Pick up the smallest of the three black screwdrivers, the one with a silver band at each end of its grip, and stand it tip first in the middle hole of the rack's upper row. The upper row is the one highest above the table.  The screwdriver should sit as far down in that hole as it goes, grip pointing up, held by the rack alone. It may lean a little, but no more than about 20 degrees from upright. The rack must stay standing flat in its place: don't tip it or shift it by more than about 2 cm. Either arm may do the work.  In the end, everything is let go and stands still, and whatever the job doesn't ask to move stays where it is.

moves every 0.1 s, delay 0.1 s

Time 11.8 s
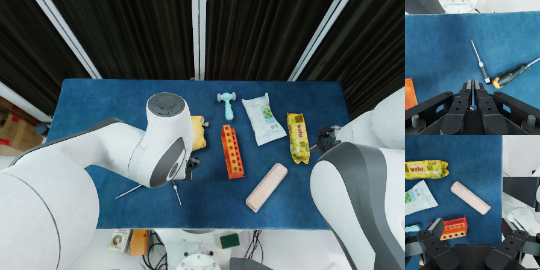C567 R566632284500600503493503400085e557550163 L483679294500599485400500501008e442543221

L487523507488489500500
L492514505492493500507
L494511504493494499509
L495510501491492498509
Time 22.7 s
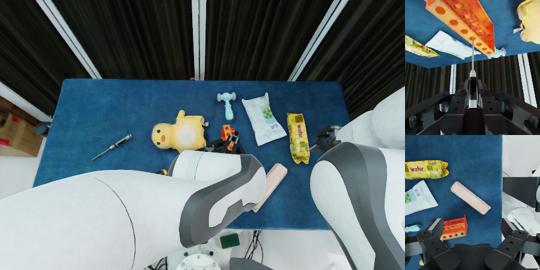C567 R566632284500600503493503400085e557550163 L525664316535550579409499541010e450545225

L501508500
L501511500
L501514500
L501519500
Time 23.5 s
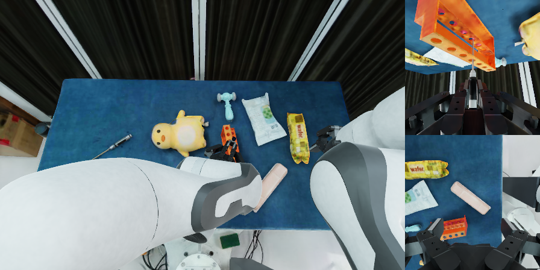C567 R566632284500600503493503400085e557550163 L525674316535550579409499541010e453548233

L501512500
L501509500
L502505500
L502505500
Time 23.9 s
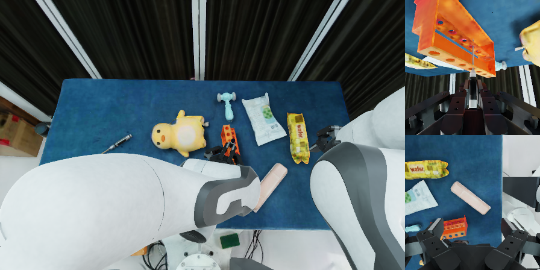C567 R566632284500600503493503400085e557550163 L525678316535550579409499541010e454549236

L501508500
L501508500
L501506500
L502505500
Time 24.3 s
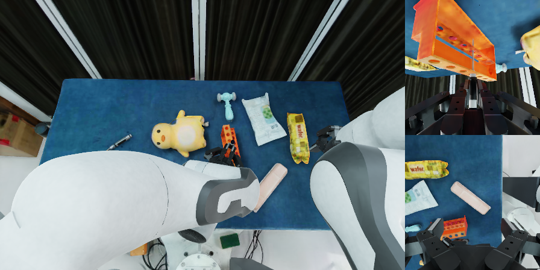C567 R566632284500600503493503400085e557550163 L525681316535550579409499541010e455550237

L502503500
L501502500
hold
hold
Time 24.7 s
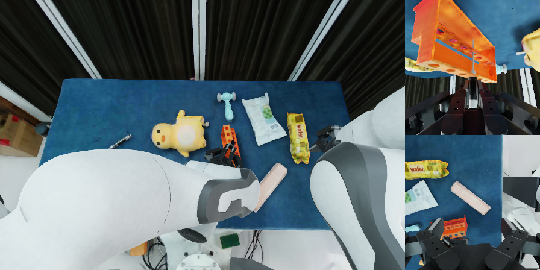C567 R566632284500600503493503400085e557550163 L525681316535550579409499541010e456551238

L500501500499500500520
L500501500499500500520
L500500501500500500519
L500500501500500500510
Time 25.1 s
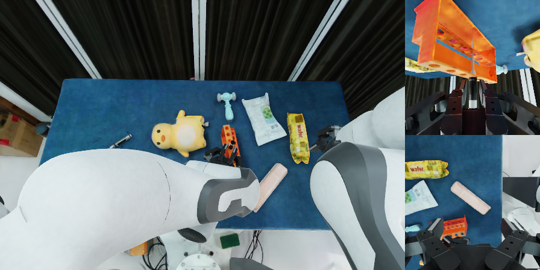C567 R566632284500600503493503400085e557550163 L525682316535551579409500541025e456551238

hold
hold
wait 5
L498496495500500500512
L496493490500500500512
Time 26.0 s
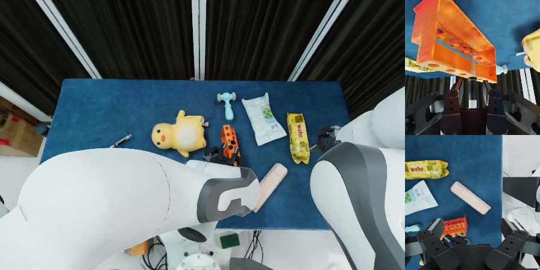C567 R566632284500600503493503400085e557550163 L525682316535551579409500541032e455550237

L491481480500500500535
L487473473500500500526
L486463471501500500540
L486460473501499500533
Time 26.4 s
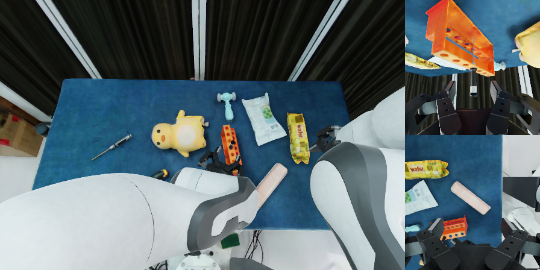C567 R566632284500600503493503400085e557550163 L522674308536551578409499542057e451546226

L490463480500499500524
L493468485500499500514
L496484493500500500505
L498497497
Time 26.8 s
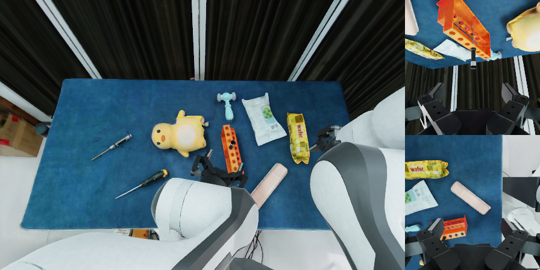C567 R566632284500600503493503400085e557550163 L519659300536550579409499541085e444542207

L499503500
hold
hold
hold
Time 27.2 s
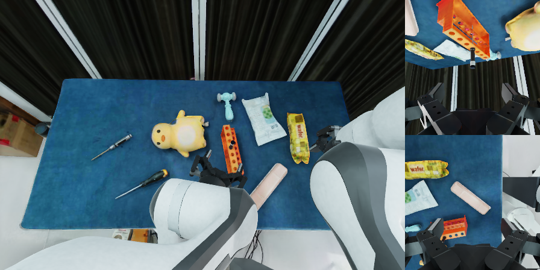C567 R566632284500600503493503400085e557550163 L518660300535551579409499541085e444542206

hold
hold
hold
hold
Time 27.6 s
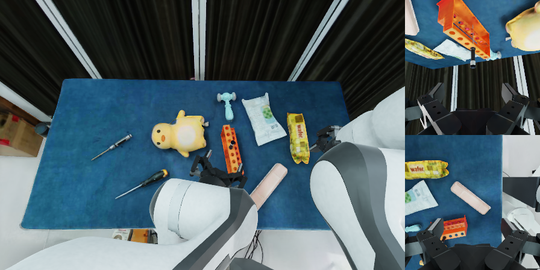C567 R566632284500600503493503400085e557550163 L518659300535551579409499541085e444542206

hold
hold
hold
hold
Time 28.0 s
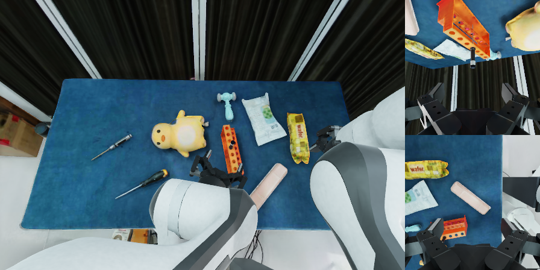C567 R566632284500600503493503400085e557550163 L518659300535550579409499541085e444542206

hold
hold
hold
hold
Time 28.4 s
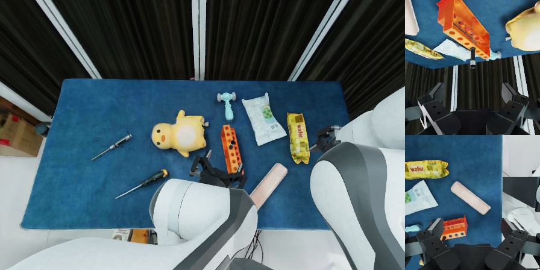C567 R566632284500600503493503400085e557550163 L518659300535550579409499541085e444542206

done
